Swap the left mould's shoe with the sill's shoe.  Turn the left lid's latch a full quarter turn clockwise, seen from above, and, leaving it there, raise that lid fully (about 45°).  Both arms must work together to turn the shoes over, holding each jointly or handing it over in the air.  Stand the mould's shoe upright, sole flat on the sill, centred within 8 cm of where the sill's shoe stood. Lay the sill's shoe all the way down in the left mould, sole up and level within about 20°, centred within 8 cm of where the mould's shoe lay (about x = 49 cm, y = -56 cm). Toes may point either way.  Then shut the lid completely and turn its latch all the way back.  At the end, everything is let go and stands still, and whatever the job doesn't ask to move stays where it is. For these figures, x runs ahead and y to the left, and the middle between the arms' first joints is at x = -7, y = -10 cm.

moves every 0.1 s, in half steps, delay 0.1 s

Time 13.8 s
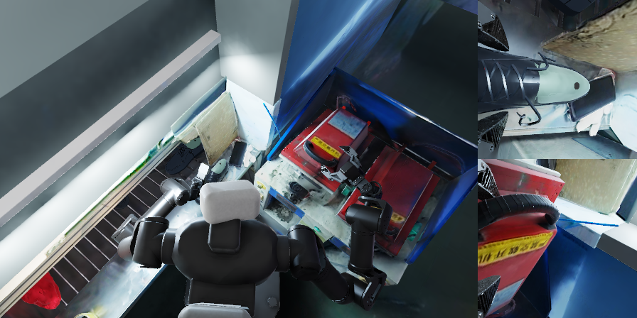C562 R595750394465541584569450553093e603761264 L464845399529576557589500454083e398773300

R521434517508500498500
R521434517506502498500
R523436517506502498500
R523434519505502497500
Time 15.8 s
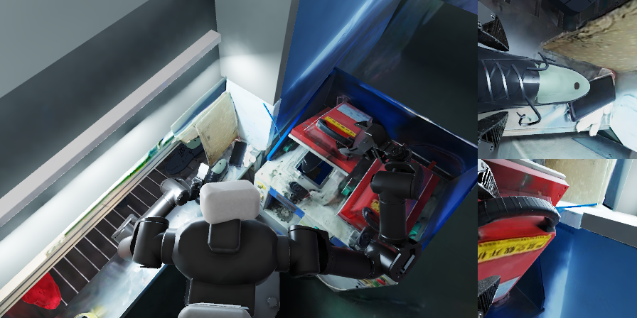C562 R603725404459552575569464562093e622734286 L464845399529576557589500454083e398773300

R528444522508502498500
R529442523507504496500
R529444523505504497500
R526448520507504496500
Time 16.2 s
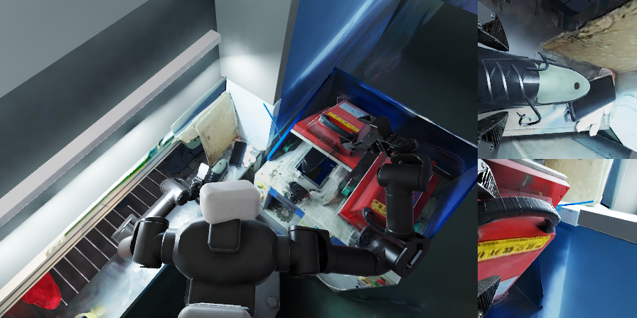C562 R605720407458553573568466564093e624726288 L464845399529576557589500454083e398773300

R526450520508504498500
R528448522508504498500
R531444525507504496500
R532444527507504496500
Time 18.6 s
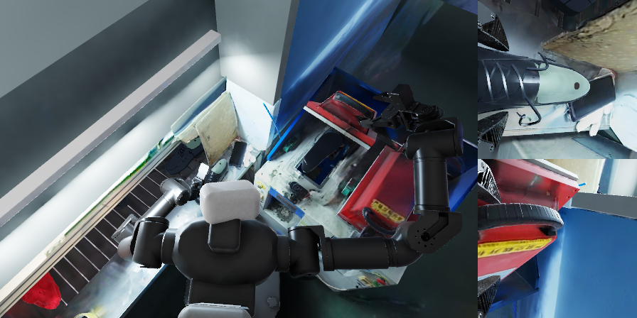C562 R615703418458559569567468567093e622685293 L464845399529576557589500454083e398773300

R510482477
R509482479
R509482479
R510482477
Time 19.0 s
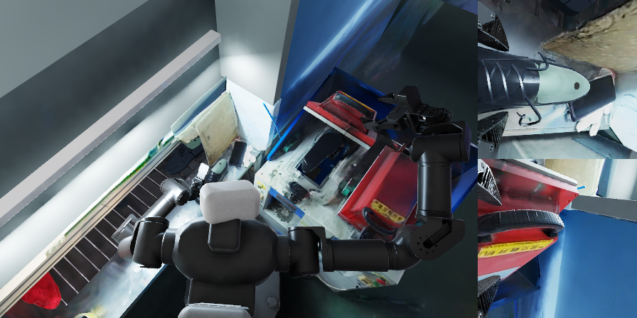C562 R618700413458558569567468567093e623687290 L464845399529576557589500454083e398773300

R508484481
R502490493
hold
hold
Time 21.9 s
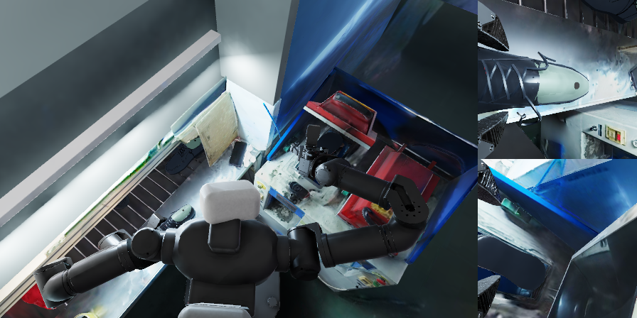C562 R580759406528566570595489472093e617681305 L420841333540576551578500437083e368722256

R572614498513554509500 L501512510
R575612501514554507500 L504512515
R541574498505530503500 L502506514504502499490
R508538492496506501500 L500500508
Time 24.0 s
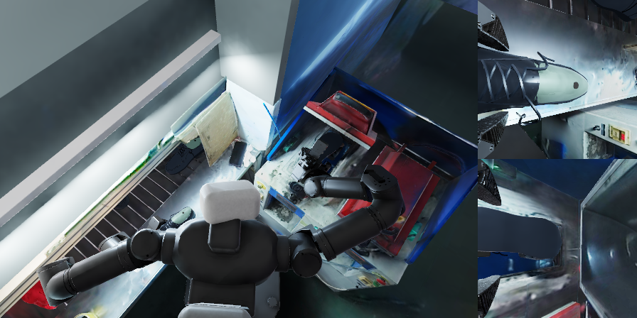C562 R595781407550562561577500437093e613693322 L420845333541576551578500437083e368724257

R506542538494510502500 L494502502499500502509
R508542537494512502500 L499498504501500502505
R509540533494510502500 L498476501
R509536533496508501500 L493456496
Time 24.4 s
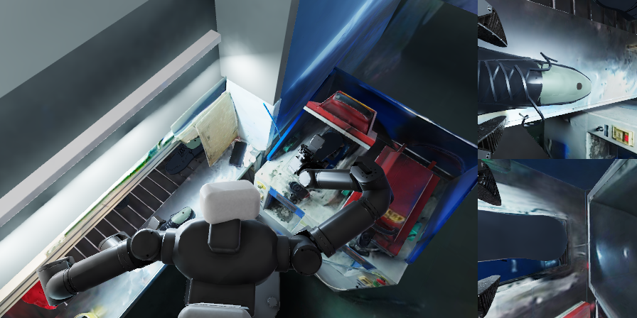C562 R597789414553565554572498431093e608696330 L419845332540577550578500437092e368723256

R513534528496506501500 L490446494
R514530523 L488444493
R520526520 L490442494
R519526518 L488444495
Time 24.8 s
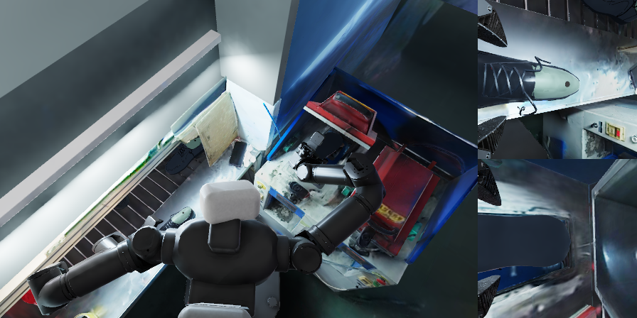C562 R599795419555566551570497429093e605699335 L418835330541577550578500437092e370715251

R519526518 L492466500
R519526518 L495488503
R513516509500500500460 L499498504
R505506503500502500460
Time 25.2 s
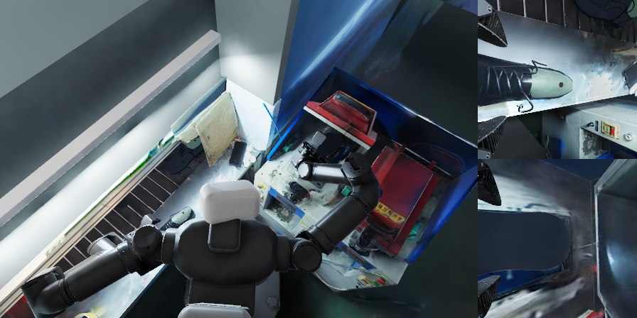C562 R603800422555566551570497429091e604702336 L417830329540577550578500437092e372710248

R501502502500500500460
R501500502500500500460
R502500501500500500460
R501500502500500500460
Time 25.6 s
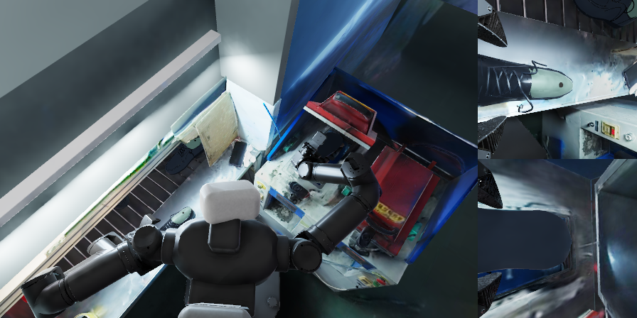C562 R603800423555566551570497428087e604702336 L417829329540577550578500437092e372710247

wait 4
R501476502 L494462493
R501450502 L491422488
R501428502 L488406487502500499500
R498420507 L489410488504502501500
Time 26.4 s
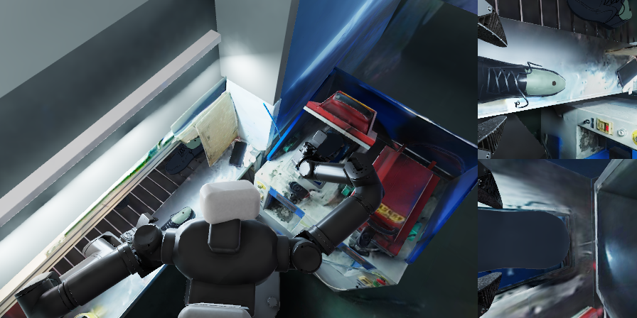C562 R603795422555567550570496428082e605699334 L416820328541576550577500436092e376703242

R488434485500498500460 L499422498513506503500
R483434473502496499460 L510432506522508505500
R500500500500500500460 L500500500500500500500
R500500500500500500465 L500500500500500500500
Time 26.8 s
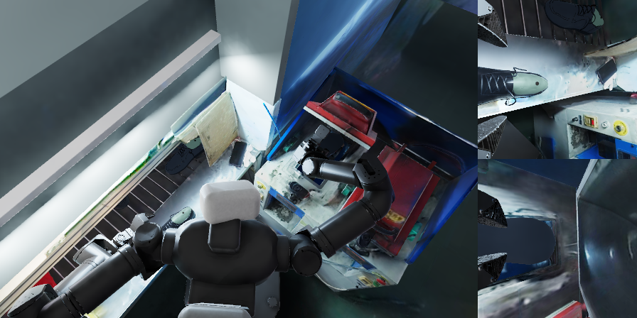C562 R601783420554566552571497429036e608693329 L416806328542572555574508434092e383694235

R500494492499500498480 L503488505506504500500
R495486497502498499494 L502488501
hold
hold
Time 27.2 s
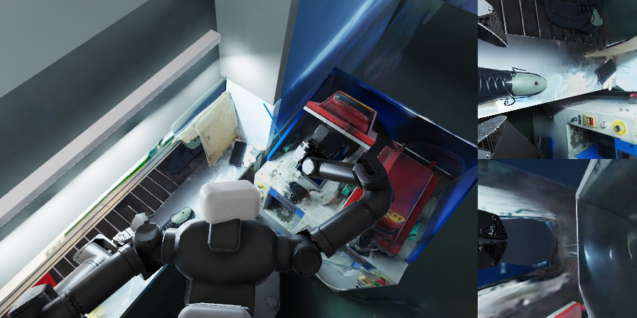C562 R601783420554566552571497430000e608693329 L417806329542572555574508433092e383694235

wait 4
R499500498500500500540
R500500500500500500540
R500500500500500500540
R502500499500502500540
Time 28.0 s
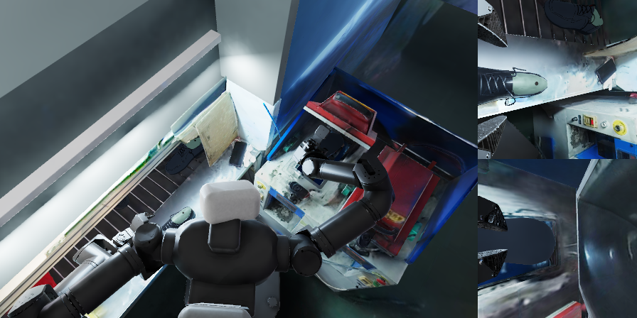C562 R601783420554566552571497430025e608693329 L416806328542572555574508433092e383694235

R502500499500502500540
R500500500498500501540
R498500501498500501531
R499498504500500500518
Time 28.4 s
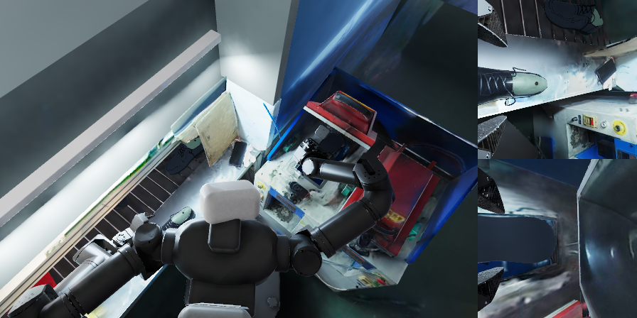C562 R601783419554567551571497429080e608693329 L416806328542572555574508433092e383694235

R501498504502500499508
hold
hold
hold
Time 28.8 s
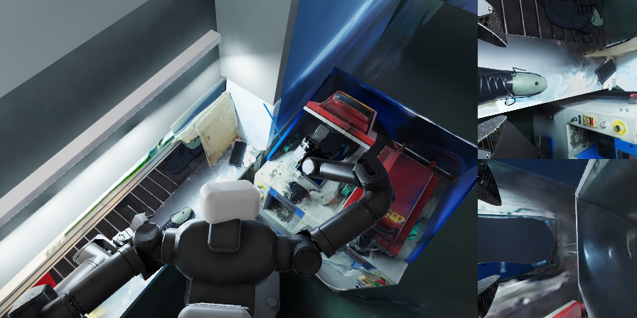C562 R601783420555566552571497429093e609693328 L416806328542572555574508433092e383694235

hold
R487498474504494499500
R476492448508488498500
R472494431506486498500
R472492433508486498500
R483496459504492499500
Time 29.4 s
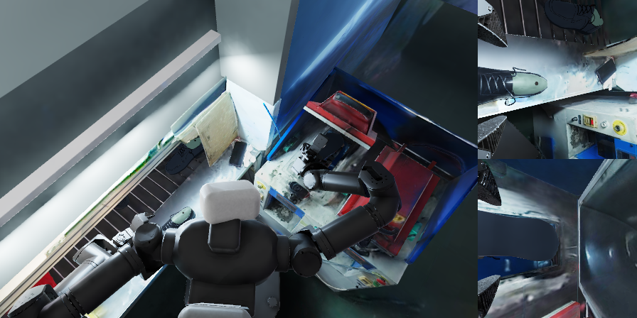C562 R597781412552563558575499434093e612693324 L416806328542572555574508433092e383694235

R495502483
hold
hold
hold
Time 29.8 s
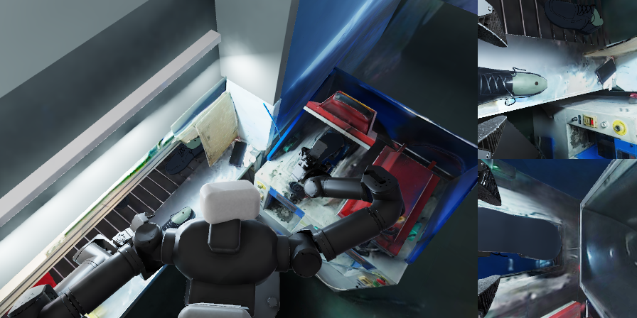C562 R595781407550561561578500437093e614694322 L416806328542572555574508433092e383694235

hold
R504518514498506501500
R505536528494510502500
R504542538494512500500
R506540540494512500500
R505540536494510502500
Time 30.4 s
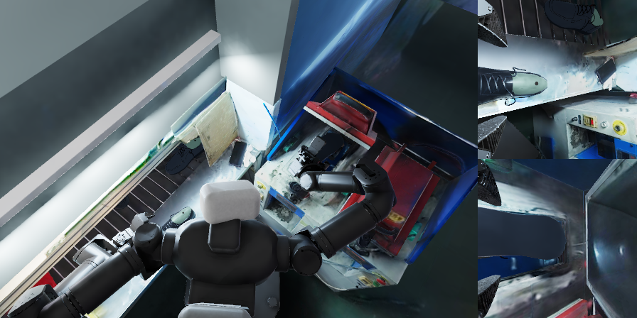C562 R597787412554564555573497431093e609695328 L416806328542572555574508433092e383694235

R509538533496508501500
R511532528498506501500
R515530525
R516526523
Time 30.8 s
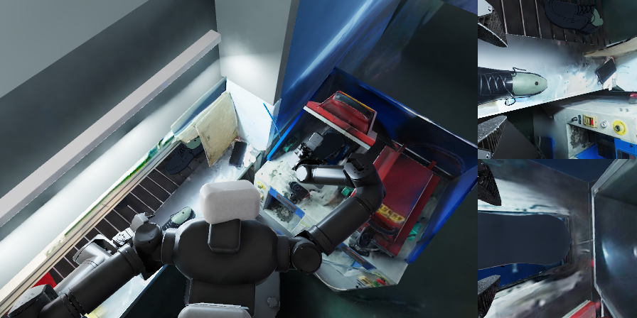C562 R599794417556566550569496428093e605699335 L416806328542572555574508433092e383694235

R518526520
R518524520
R519524518
R511514512500502500460
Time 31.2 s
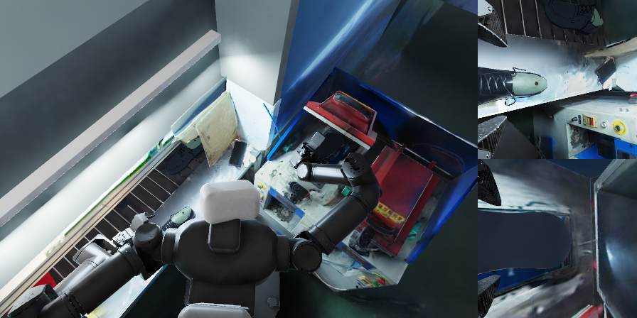C562 R603799421556566550569496427093e604702336 L416806328542572555574508433092e383694235

R503506505500502500460
R497500505500500500460
R497500503500498500460
R497500503500498500460
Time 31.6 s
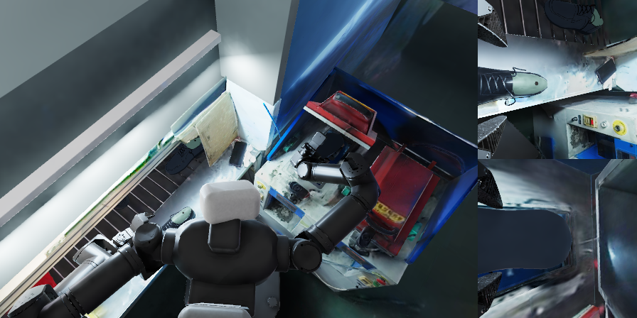C562 R604801422557566549568496427086e603703337 L416806328542572555574508433092e383694235

R497500503500498500460
R497500503
R497500503
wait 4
R499490502
R499482502
R501474502
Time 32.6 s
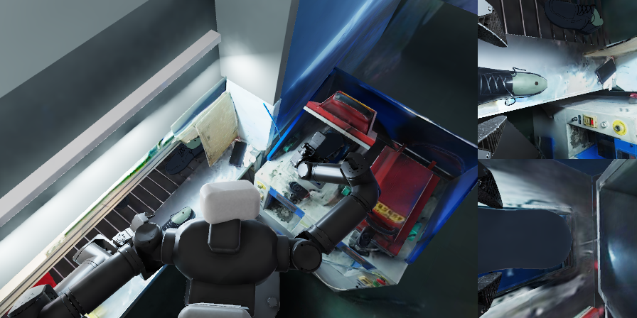C562 R604801422557566549569495428086e603703337 L416806328542572555574508433092e383694235

R503466505
R504472507
R504480509
R504486507
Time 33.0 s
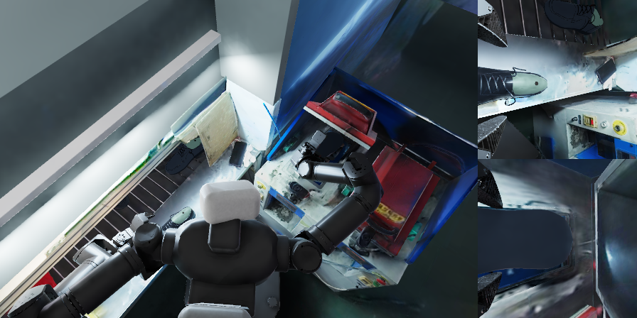C562 R603798421556567549569494428086e604701335 L416806328542572555574508433092e383694235

R504486509
R504486509
R502488508
R502488508
R502488508
R502488508
R502488508
R502490508
R501494504
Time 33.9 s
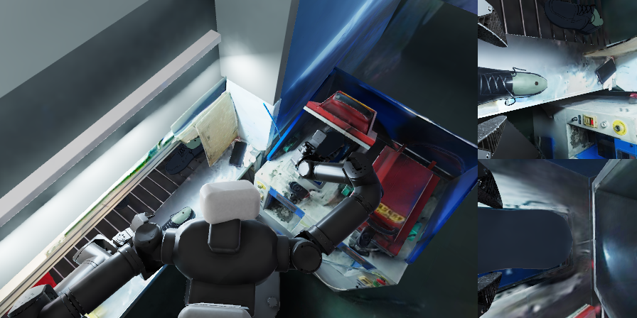C562 R603797421556567549569495428086e604701335 L416806328542572555574508433092e383694235

R501496504
R501498502
R502498501
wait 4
R501474502 L517486510518508504500
R501450502 L534472520535516507500
R493436496 L541468522539518508500
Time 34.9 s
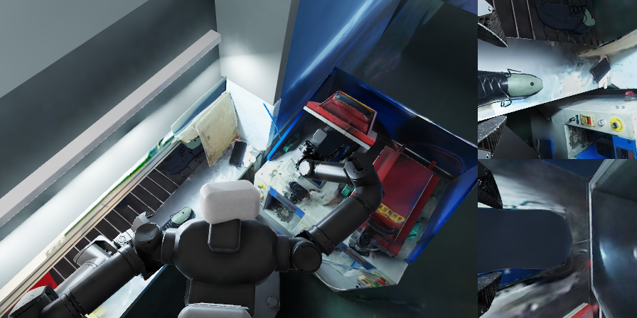C562 R604794422557566549569495427086e605699334 L419803330543568559571515431092e384695234

R488438487502498501490 L539468523539518508500
R475438467502494501490 L540466525541520508500
R465434453501492502490 L538466525541520508500
R451434440501488502490 L540466527541520508500
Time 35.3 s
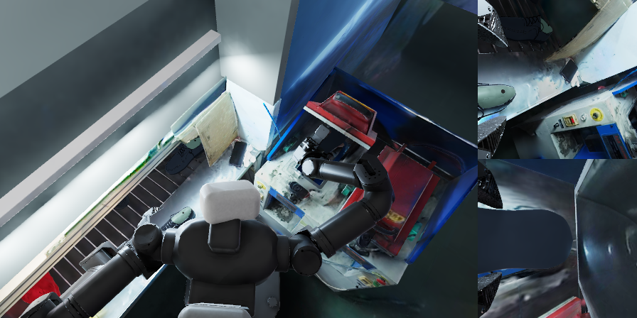C562 R602782419556566551569497428086e609693329 L426797334548554569560538429092e385700232

R448430437502486501490 L540466527541520508500
R442438435501482504490 L540466527541520508500
R437442434500480506490 L540466527541520508500
R429452436499472511490 L540464527543520507500
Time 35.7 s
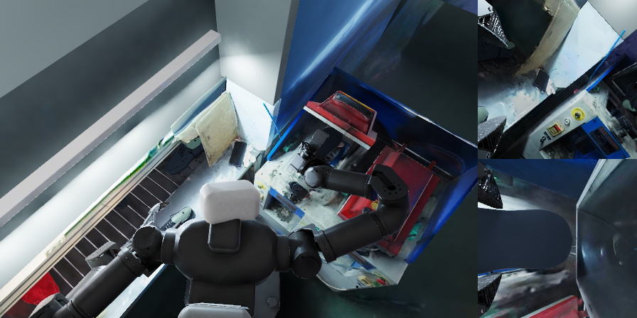C562 R590768404549567556577498436086e616689315 L436789340557533575545564438092e384711232

R424458437497466513490 L540464527543520507500
R414470438492458519490e539548403 L541464529541520508500
R406476440492452523490e535588406 L541462529541520508500
R402480443490448525490 L540462527543520507500
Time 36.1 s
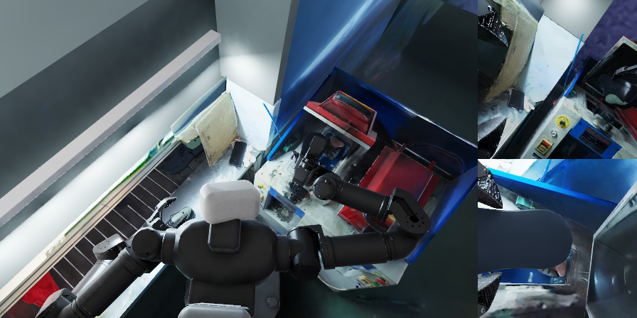C562 R575762391526574562591503458086e623697298 L444782344567514573533583454092e383722235

R398482448491446529490 L540464527543520507500
R398484456490450534490 L542464526541520508500
R402484464488454534490e498516494 L542462526541522508500
R403492468485458537490e503464505 L542460526543522507500
